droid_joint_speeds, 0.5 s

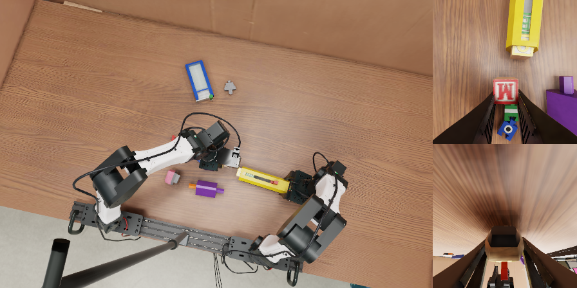R joints -29 103 50 -53 -26 63, 231 -295 23, 5 48 -88, -100 10 -1, 50. L joints -43 113 70 -30 16 45, 271 -65 36, 1 -40 -92, -100 1 -1, 29. Camera 55 -100 1172, 23 5 -97, 21 -98 0

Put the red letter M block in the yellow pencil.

[0.00, 0.00, 0.00, 0.00, 0.00, 0.00, 0.56, -0.04, 0.09, 0.00, 0.10, 0.00, -0.04, 0.77]
